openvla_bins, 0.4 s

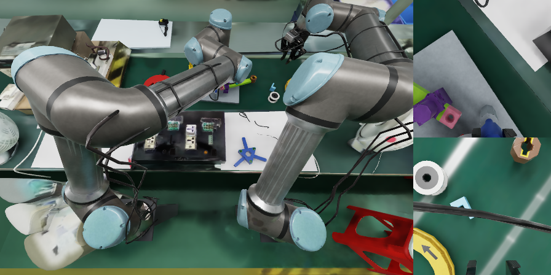R 417 -411 816, 0 38 93, -58 -76 31, 30. L 51 -274 794, 1 38 93, -64 72 -28, 23. Camera 753, 0 -38 -93

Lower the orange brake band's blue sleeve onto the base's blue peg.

128 128 128 128 128 128 86 128 131 135 127 129 130 0
